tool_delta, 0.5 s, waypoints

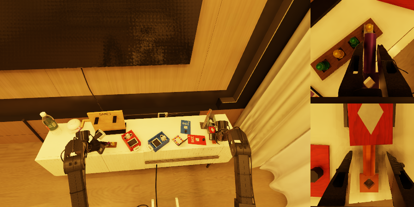R 442 947 596, 3 86 51, 100 0 -7, 40. L -314 891 501, 45 70 55, 77 1 -63, 16. Camera 965, 1 71 71, 100 -1 0

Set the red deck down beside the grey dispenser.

R557497460500526498523 L500500500500500500484
